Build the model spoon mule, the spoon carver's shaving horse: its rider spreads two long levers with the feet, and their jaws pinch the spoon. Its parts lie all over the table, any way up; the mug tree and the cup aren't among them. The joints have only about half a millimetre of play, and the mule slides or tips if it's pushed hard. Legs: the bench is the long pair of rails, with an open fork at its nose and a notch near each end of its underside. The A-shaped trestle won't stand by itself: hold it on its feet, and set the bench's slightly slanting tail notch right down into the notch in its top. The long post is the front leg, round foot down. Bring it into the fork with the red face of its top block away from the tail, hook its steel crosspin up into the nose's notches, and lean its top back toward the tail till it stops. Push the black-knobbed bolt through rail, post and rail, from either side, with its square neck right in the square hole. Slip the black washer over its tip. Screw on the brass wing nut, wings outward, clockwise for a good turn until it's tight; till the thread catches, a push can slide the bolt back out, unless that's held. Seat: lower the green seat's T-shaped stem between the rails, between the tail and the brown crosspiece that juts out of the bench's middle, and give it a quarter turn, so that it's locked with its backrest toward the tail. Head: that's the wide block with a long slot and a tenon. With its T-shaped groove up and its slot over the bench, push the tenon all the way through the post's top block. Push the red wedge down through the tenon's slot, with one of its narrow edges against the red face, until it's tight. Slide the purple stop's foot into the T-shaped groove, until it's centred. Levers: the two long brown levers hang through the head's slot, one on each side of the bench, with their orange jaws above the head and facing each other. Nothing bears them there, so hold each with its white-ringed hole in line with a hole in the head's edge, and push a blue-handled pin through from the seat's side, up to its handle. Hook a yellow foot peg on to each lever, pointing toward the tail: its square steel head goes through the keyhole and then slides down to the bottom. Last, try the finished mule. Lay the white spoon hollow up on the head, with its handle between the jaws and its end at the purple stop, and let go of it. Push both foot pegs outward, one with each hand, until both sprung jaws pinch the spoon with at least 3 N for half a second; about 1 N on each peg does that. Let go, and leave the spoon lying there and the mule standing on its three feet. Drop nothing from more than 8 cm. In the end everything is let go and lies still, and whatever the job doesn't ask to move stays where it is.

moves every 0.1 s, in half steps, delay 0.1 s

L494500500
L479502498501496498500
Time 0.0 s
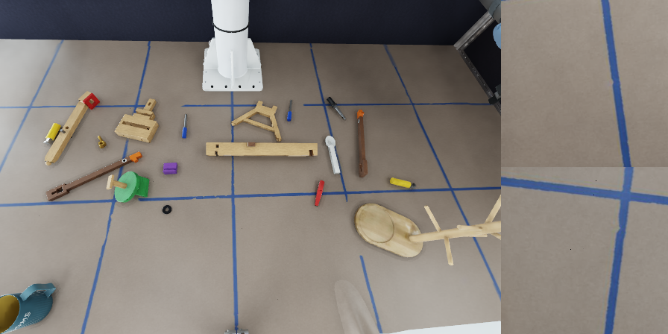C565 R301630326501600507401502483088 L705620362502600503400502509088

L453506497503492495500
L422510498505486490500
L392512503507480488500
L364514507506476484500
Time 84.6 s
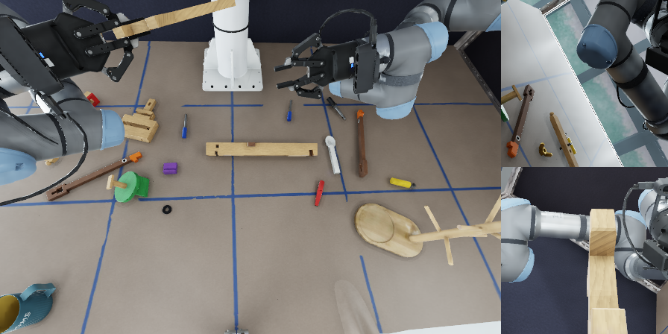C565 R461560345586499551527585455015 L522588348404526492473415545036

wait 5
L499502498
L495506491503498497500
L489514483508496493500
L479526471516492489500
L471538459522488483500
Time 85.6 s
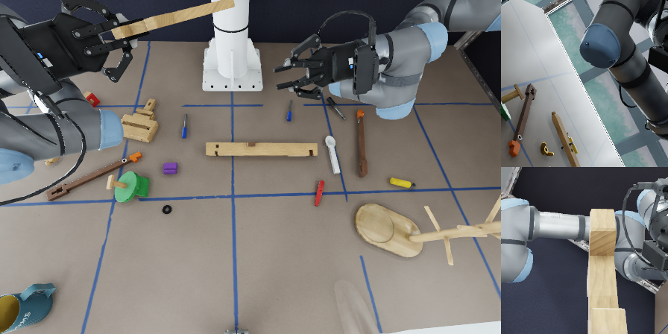C565 R460560344586500551527585455015 L521589347404527492472415544036

L464550448529484479500
L459560439536480473500
L454570430541474469500
L451580425546470465500
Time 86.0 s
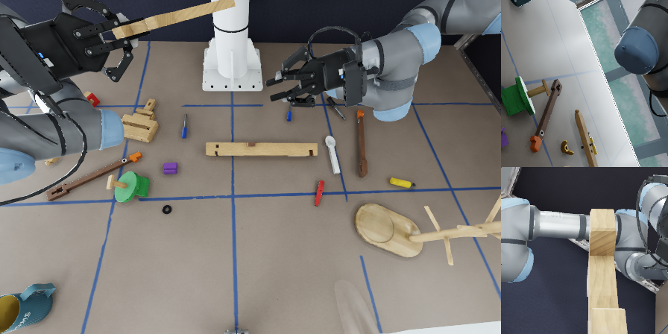C565 R461560345586500551527585455015 L517595342407536490462413532036

L451588421551466462500
L451594421557464460500
L454600424560460457500
L459602427564456456500
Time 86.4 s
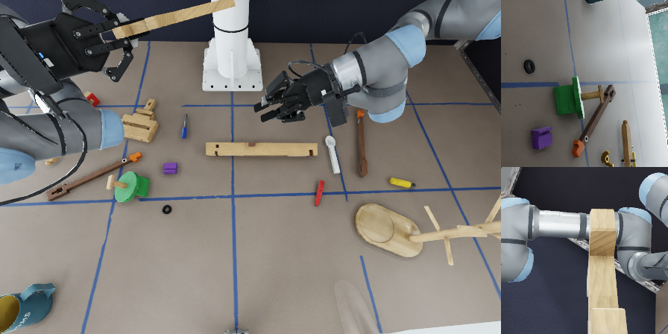C565 R461560345586500551527585455015 L512605332416552487446416508036

L465602431565452453500
L471600438567448451500
L476598447569446450500
L482592455568442448500
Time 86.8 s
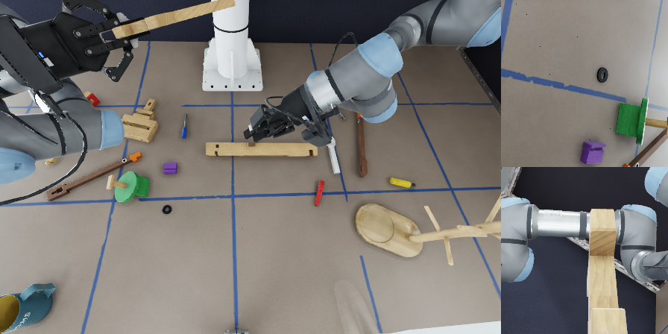C565 R461560345586500551527585455015 L507617324430571489433430475036

L490586465568440448500
L497578476566438449500
L502568487564436448500
L508556498564436448500
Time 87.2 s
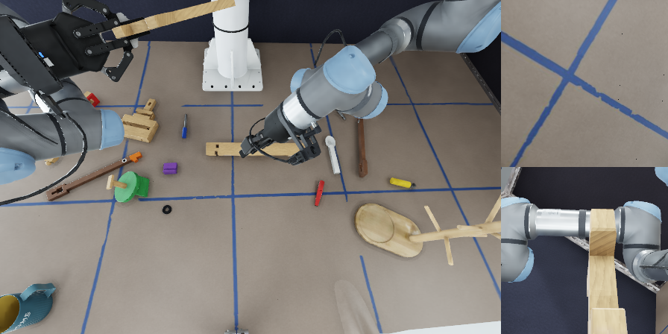C565 R461560345586500551527585455015 L506628319449586496431457441036

L511546507560436449500
L513534517557436447500
L514522525554438449500
L515512531552440449500
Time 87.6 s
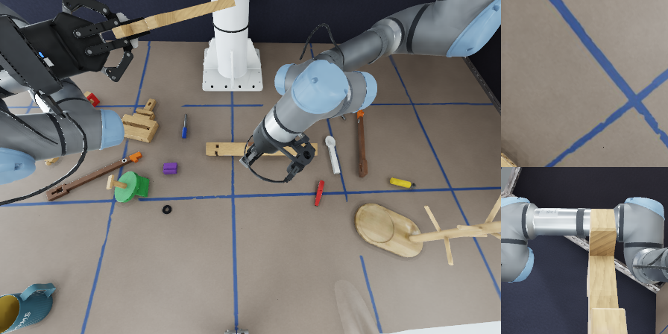C565 R461560345586500551527585455015 L507634319469595509445489417036

L515502535548442452500
L514494540543444454500
L512488540539448457500
L512484540534452461500
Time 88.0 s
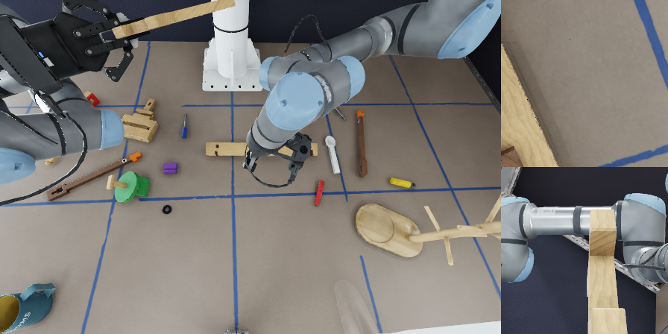C565 R461560345586500551527585455015 L509635322485596523467517407036

L509480539531456464500
L507480538526462469500
L505480532521468473500
L504482528517476478500
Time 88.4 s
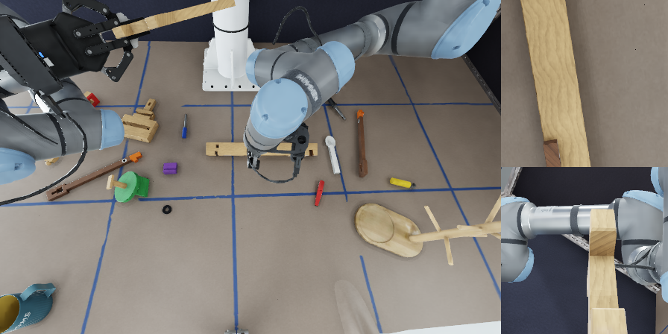C565 R461560345586500551527585455015 L511633327494594533489533406036

L502486520512482484500
L500492515507490489500
L498494509505494494500
L497498505
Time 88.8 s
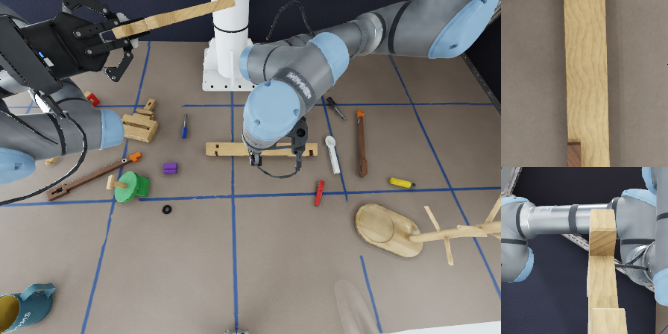C565 R461560345586500551527585455015 L512631329498592538499538408036

L497498503
hold
hold
hold
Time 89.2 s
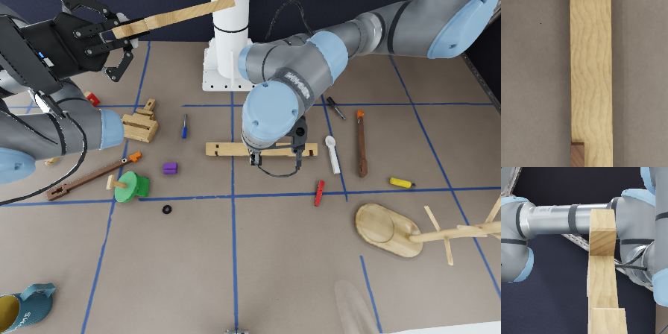C565 R461560345586500551527585455015 L512631330498592539500539408036

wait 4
L516522506
L556572521
L607634543
L656682568502498499500
L635654562
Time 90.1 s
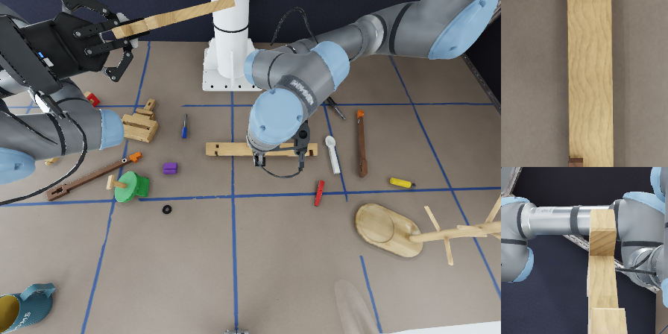C565 R461560345586500551527585455015 L517638332498592539500539408036

L644652572
L623620563
L591584546
L559554530
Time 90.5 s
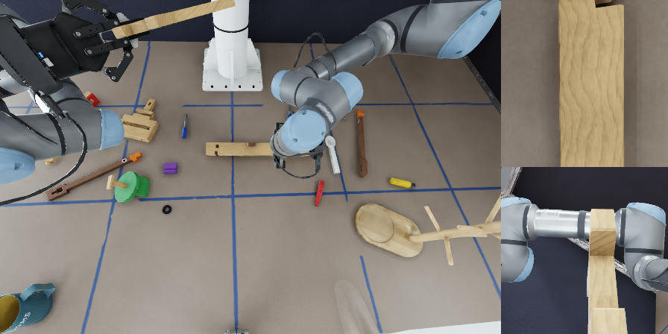C565 R461560345586500551527585455015 L533657340498592540501540408036

L534530517
L519514509
L510508505
L507504502
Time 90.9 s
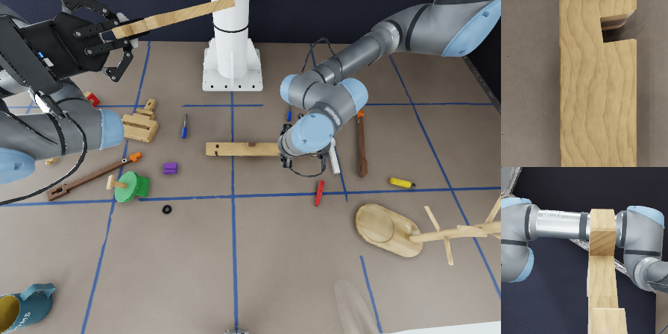C565 R461560345586500551527585455015 L538662343498592540501540408036

L504502501
hold
hold
hold
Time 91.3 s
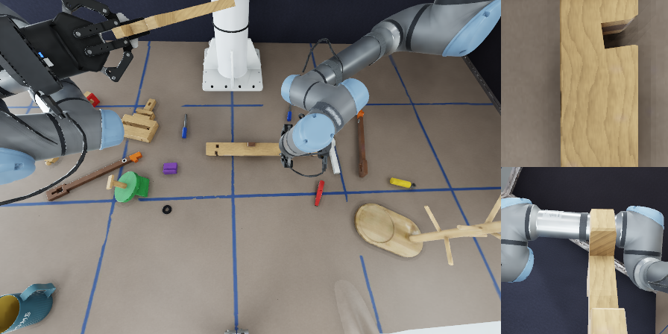C565 R461560345586500551527585455015 L539662343498592540501540408036

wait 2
L500498500500500500530
L500498500500500500530
L500498500500500500530
L499500498500500500530
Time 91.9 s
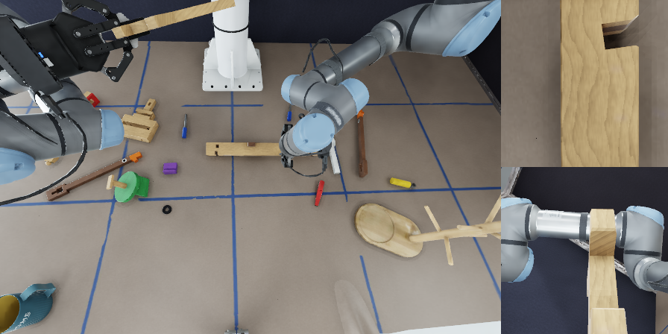C565 R461560345586500551527585455015 L539662343498592540501540408040

L499500498500500500522
L499500498500500500506
hold
hold
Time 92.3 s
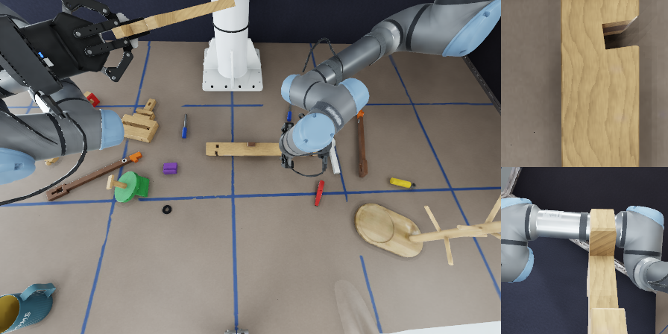C565 R461560345586500551527585455015 L539662343498592540501540408066

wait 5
L499506502
L500510506
L498518509
L500526513
L501534518
L502538520
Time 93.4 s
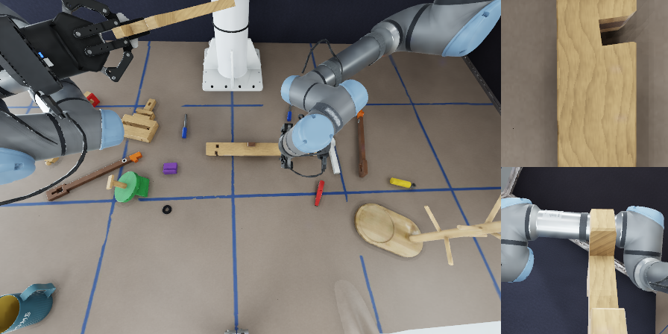C565 R461560345586500551527585455015 L539663343498592540501540408066

L502540522
L502540522
L501536518
L501530516
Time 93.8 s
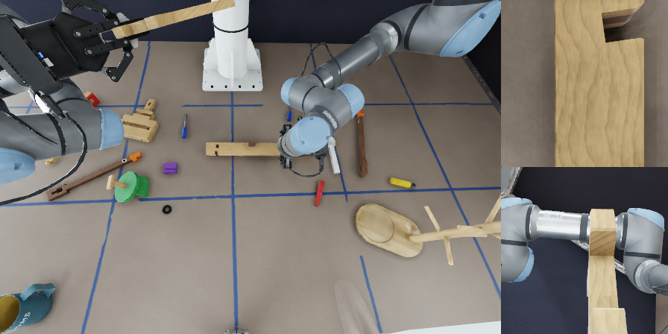C565 R461560345586500551527585455015 L539667345498592540501540408066

L500524515
L502520512
L501514510
L502512508
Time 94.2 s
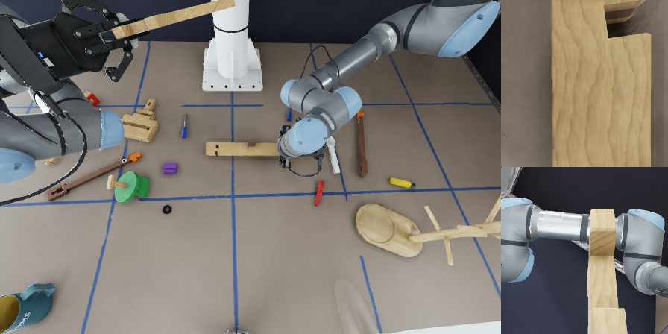C565 R461560345586500551527585455015 L539670346498592540501540408066

L502508508500500500460
L502506506500500500460
L502506506500500500460
L502506506
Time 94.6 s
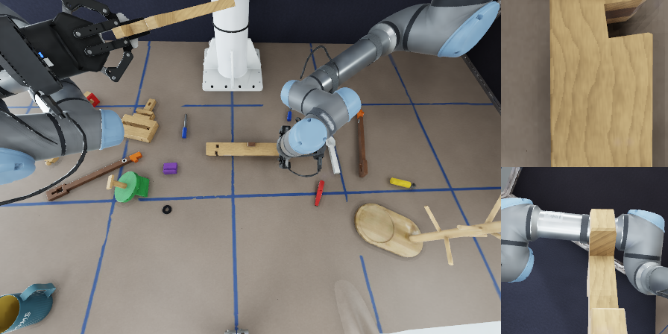C565 R461560345586500551527585455015 L539670346498592539501539408062

L502504506500500500460
L501504504500500500460
L501504504502500499460
L501502504502500499460
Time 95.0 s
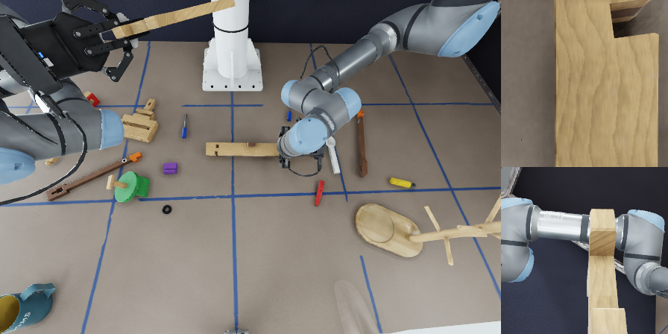C565 R461560345586500551527585455015 L539671346498592539501539408045

L501502504
L501502504
L501502504
hold
L501496502
L501490502
L500480500
L499470498
L499462496
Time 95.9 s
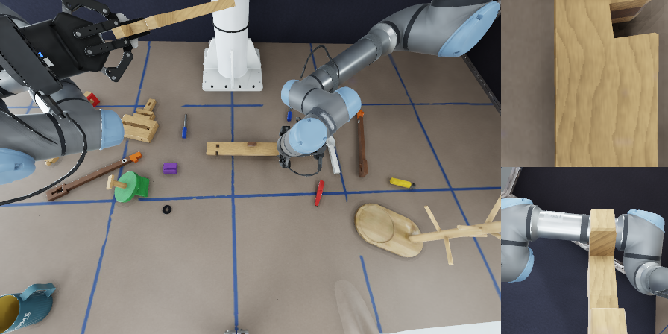C565 R461560345586500551527585455015 L539670347498592540501540408045

L500456492
L502456491
L502458491
L500462492
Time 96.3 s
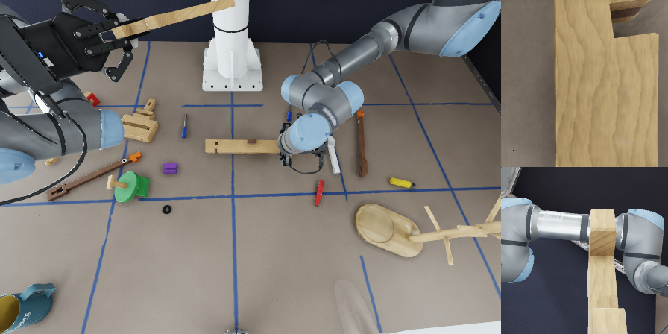C565 R461560345586500551527585455015 L539666347498592540501540408045

L500466494
L500474494
L500482494
L498488494
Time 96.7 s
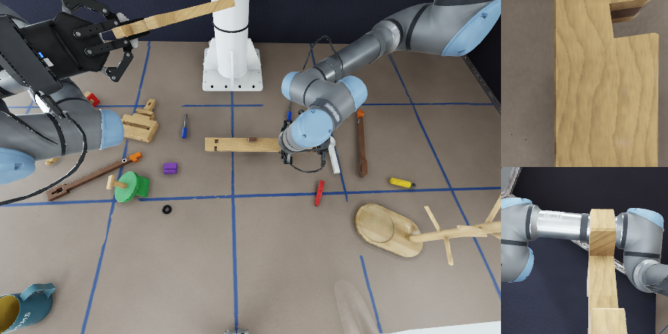C565 R461560345586500551527585455015 L539662347498592540501540408045

L498492494
L498492494
L498494494
L498494494
L497494497
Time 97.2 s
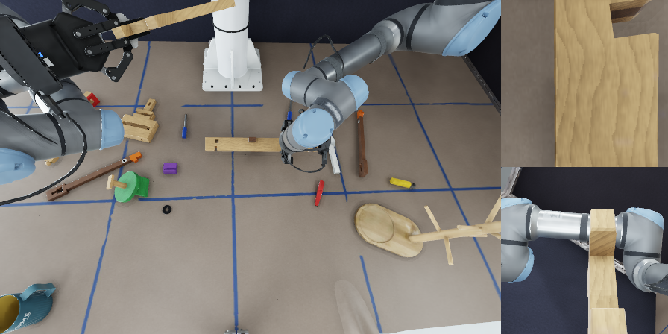C565 R461560345586500551527585455015 L539662346498592540501540408045

L498496499
hold
hold
hold
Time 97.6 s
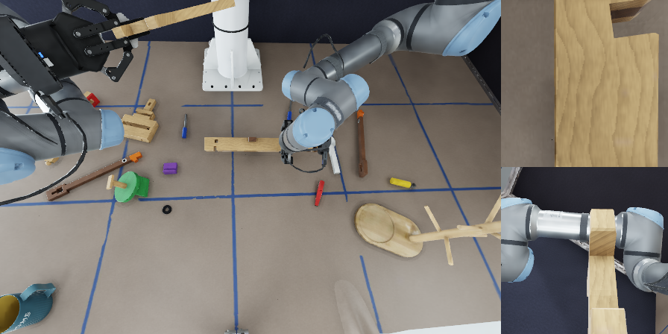C565 R461560345586500551527585455015 L539661346498592540501540408045

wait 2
L528480488
L584430467
L638380451
L654368450
L625392463
L584428479
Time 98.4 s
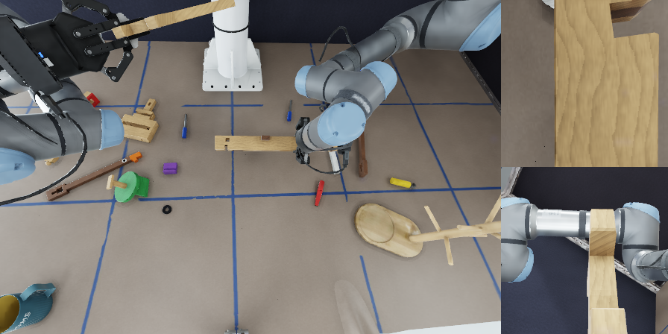C565 R461560345586500551527585455015 L551650341498592540501540408045

L547462490
L524482497
L512492498
L506498500
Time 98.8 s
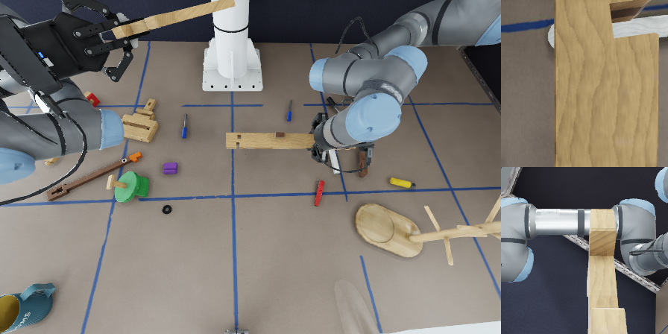C565 R461560345586500551527585455015 L559643339498592540501540408045

hold
hold
L498504501
L496504501
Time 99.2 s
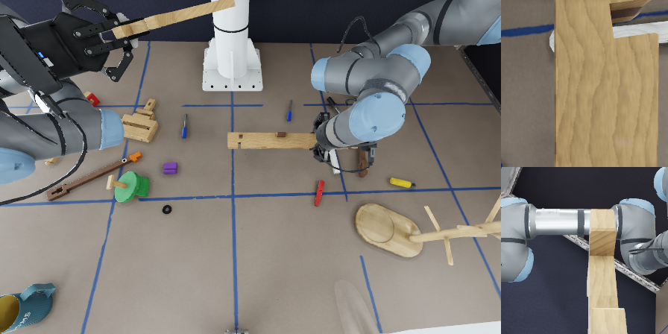C565 R461560345586500551527585455015 L560642339498592540501540408045

L496504501
L498504501
hold
hold
hold
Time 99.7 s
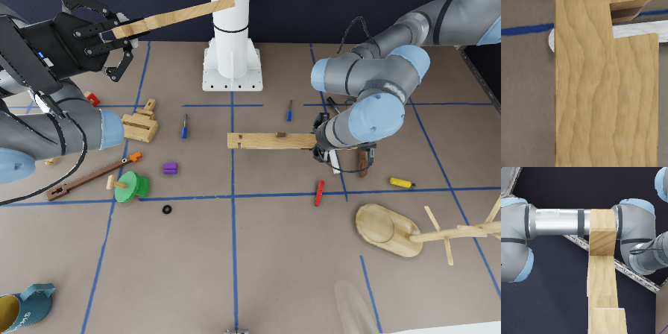C565 R461560345586500551527585455015 L559643339498592540501540408045

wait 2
R507496502506500500490
R525486513521500502490
R550472527543500504490
R578456546569500507490
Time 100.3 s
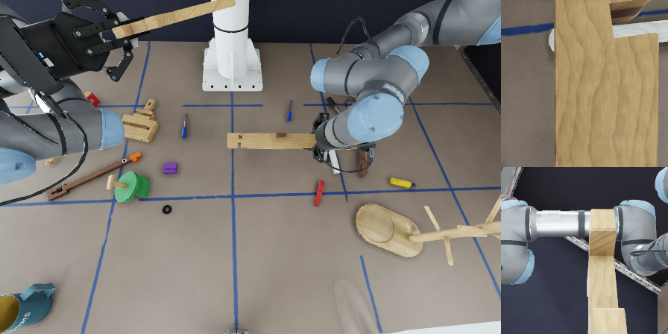C565 R461559345586498551527586458015 L559643339498592540501540408045

R603440559593498510490
R620430567612498513490
R627424569625494515490
R628424566632492515490
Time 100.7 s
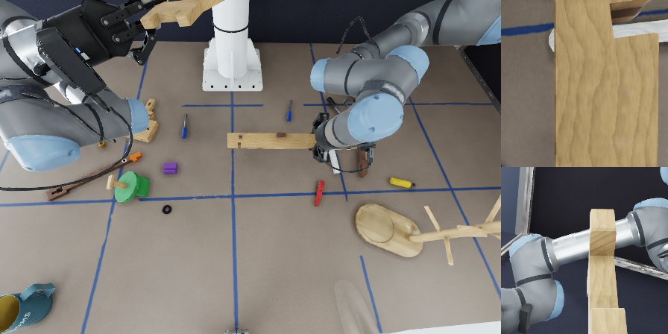C565 R473552351586484548524597490015 L559643339498592540501540408045

R620430560632490515490
R607438552620488512490
R589452540603490511490
R565466531578492508490
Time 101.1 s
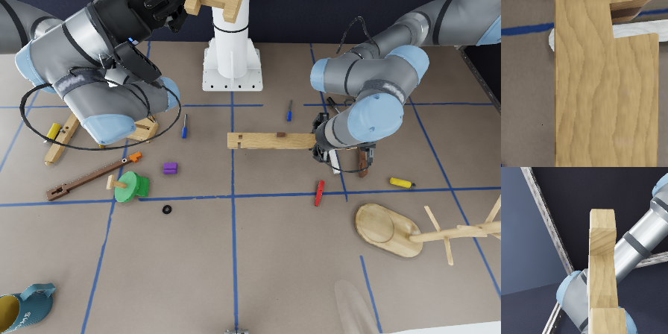C565 R487543358586466537517589542015 L559643339498592540501540408045

R543480518552494505490
R524488512530496504490
R512494507517498501490
R506498505508498500490
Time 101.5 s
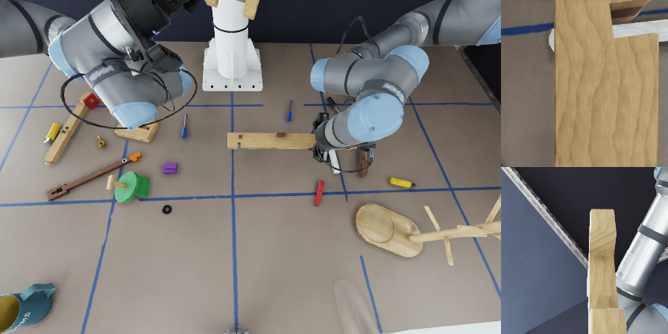C565 R493540361586459530514576564015 L559643339498592540501540408045

R503500503
hold
hold
hold
